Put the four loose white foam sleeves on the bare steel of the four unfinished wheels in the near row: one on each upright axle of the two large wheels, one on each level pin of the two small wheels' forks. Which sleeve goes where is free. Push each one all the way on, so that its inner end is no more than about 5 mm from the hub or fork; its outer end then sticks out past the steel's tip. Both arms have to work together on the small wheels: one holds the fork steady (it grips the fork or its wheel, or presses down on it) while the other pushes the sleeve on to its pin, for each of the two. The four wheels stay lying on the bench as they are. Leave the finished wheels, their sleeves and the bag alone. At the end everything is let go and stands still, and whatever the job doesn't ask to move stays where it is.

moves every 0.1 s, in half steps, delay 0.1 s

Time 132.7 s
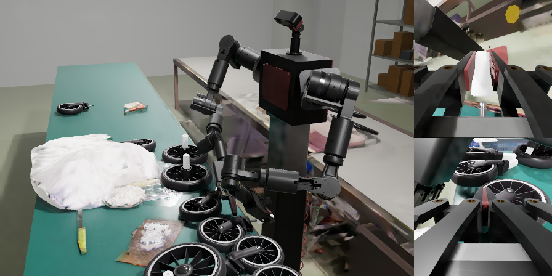C520 R528701609516547413402499482000e510650768 L564717630547567558530550419021e600658577

hold
hold
hold
R500506500 L501500496
R501510498 L502500494499500502500
R503512497 L500500494
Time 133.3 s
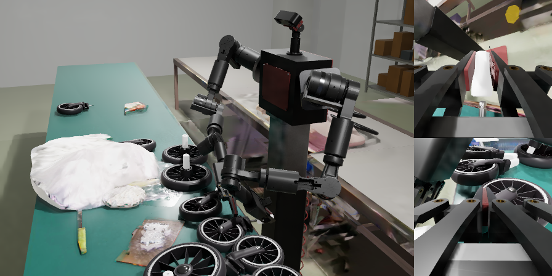C520 R528703609516548414402500481000e511650768 L564717629547567558530550419021e601658577

R503512497e488488493 L500500494
R501508496e481486493 L500500496
R500506500
R499506502 L502500501
R499508504
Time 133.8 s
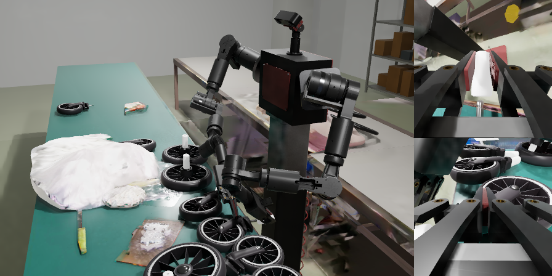C520 R529704608516547413402500482000e509648767 L564717628546567558530550419021e601658576

R499508504
R501508503e485492499
R499508502e482488497
R499508504
R499504502
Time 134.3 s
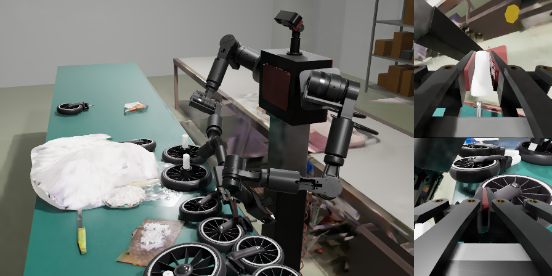C520 R529705608516547413402501482000e508647767 L564717628546567558530550419021e601658576

R499504502
R497506501
R497506503
R499508504e487492500
R499508504e485490499
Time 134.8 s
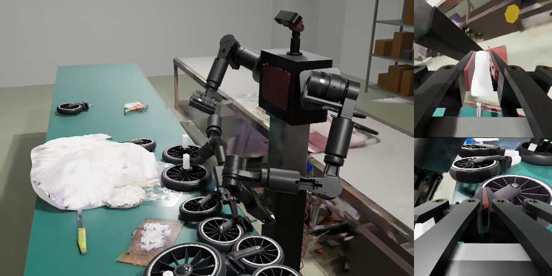C520 R529705608516546413402501482000e507647767 L564717628546567558530550419021e601658576

R497508503 L500498500e501494492
R496510505 Le502494490
R498510506
R498512506 L502500501
R496510505
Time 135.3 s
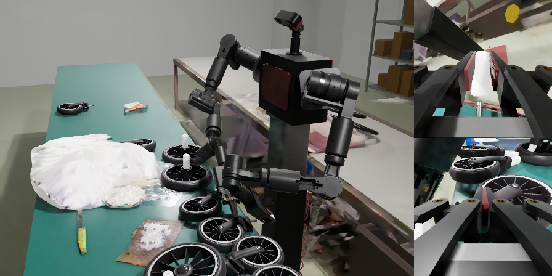C520 R529705608516546413402501482000e506646767 L564717628546567558530550419021e601657575

R497508503
R499510504
R499510504
R497508503
R496508505
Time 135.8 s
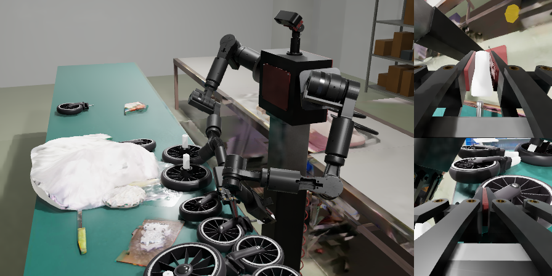C520 R529705608516546413402501482000e506646767 L564717628546567558530550419021e601657575

R498510506
R499510504
R497510503
R498510506
R498510506
R496510505
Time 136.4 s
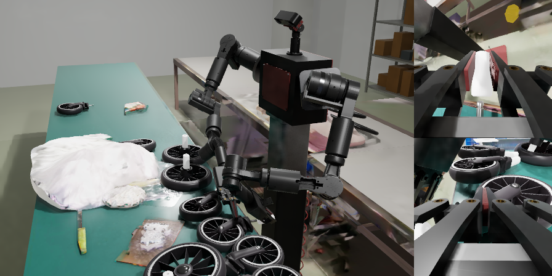C520 R529705608516546412402501482000e506646767 L564717628546567558530550419021e601657575

R499508504
R499504502 L497502501499500502500
R500502500 L497504503
R499504502 L493502502
R499504504 L492498499
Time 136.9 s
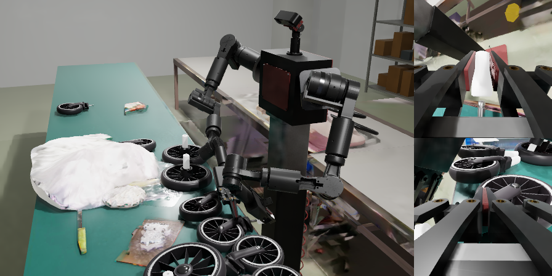C520 R529705608516546413402501482000e506646766 L564717629546567558530550419021e601657575

R499504502 L489498496
R499506502 L487498495
R499506502e489490496 L483498494
R499506502e488490498 L484498492
R497506503 L488498493
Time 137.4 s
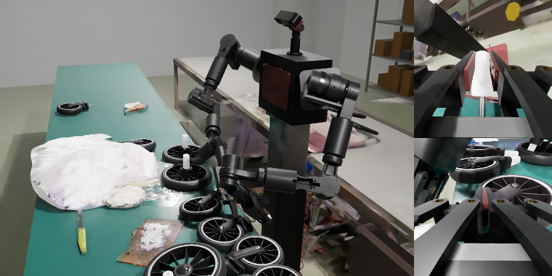C520 R529705608516546413402501482000e505645766 L560717628545568558530550419021e598657575

R497504503 L489498494
R499506504 L487500495
R499506502 L487500495
R499504502 L489498496
R499506504 L491498496
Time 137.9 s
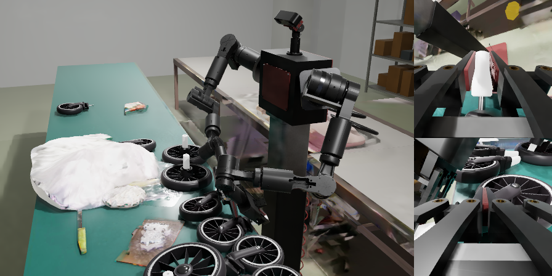C520 R529705608516546413402501482000e504644766 L557717627545568558530550419021e596656575

R499506504 L493500497
R499506502e491492496 L493500497
R499506502e491490496 L493500495
R499504502 L493498497
R497504503 L493498497
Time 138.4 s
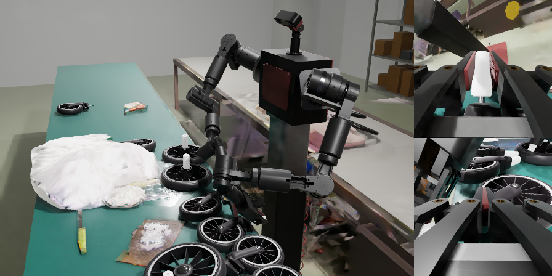C520 R529705608516546413402501482000e503643765 L556716626545568558530550419021e594656575

R497506503 L494500498
R499506502 L494500498
R499506502 L496500499
R499506504 L497500497
R499506504 L497500497
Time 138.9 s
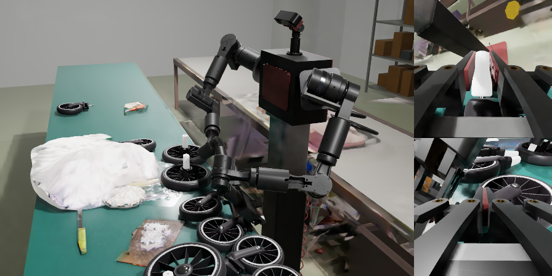C520 R529705608516546413402501482000e503643765 L554716625545568558530550419021e592655575

R499504502 L494500498
R497504501 L494500498
R497506503 L494498498e496492492
R499506504 L494498498e496492492
R499506502e491492496 L494500498
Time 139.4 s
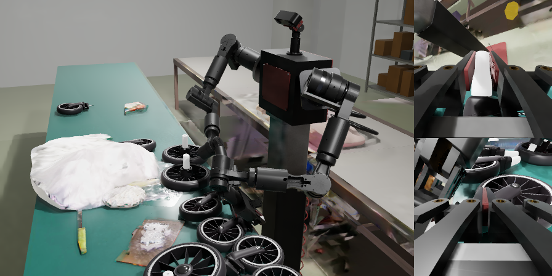C520 R529705608516546413402501482000e503643765 L554716625546567558530550419020e591655574

R497506501e491490496 L496500499
R499506504
R499506504
R497506503
R499506504
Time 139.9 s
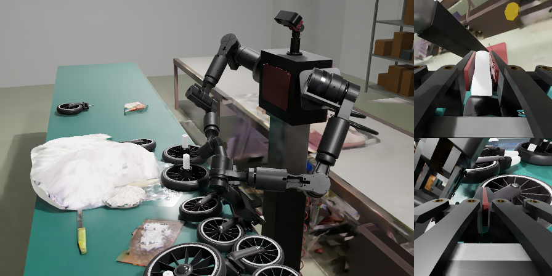C520 R529705608516546413402501482000e502642765 L554716625546567558530550419020e591654574

R499504502
R499506502
R499506502
R499506504
R499506504
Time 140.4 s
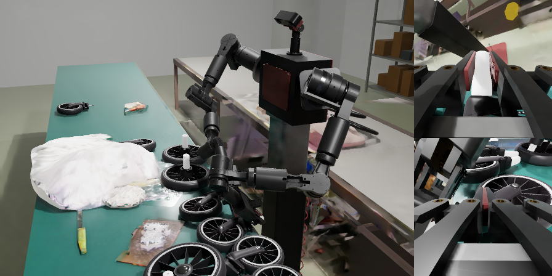C520 R529705608516546413402501482000e502642765 L554716625546567558530550419020e591654574

R497506503
R499504502
R499506502
R499506504
R499506502 L500500500499500502515
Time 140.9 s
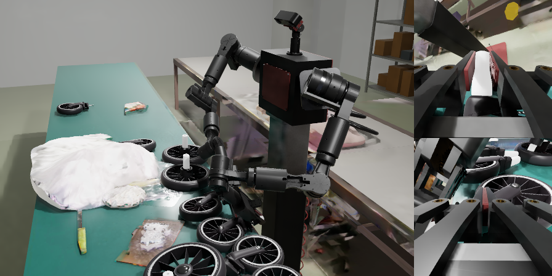C520 R529705608516546413402501482000e502642765 L554716625546567558530550419020e591654574

R499506504 L500500500497500501515
R499504502 L500500500500500500512
R499506504
R499506504
R499504502
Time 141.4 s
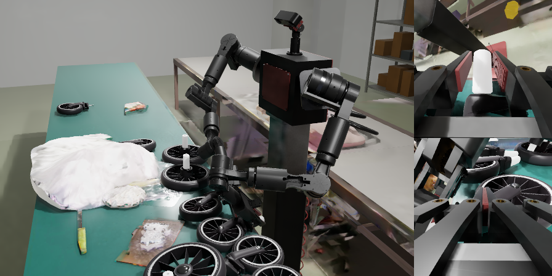C520 R529705608516546413402501482000e502641765 L553716625545568558530550418034e591654573

R499506502
R500498500 L500490494500500500513
R503490497 L500480487500500500513
R503488497 L502476484500500500510
R504486495 L501476485
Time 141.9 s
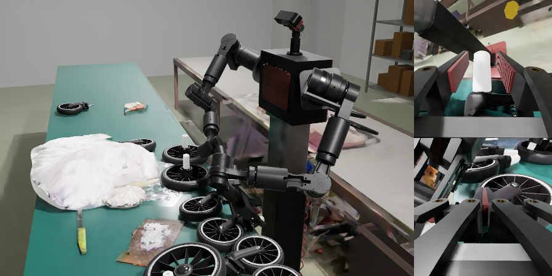C520 R529705608516547413402502483000e500640765 L553713623545568558529550418045e591653572

R499482504499500502514 L500476489500500500505
R495478513499500502514 L498474493500500500505
R491478518499498504514 L498474495500500500505
R489478519 L498474495
R490478520 L498474495
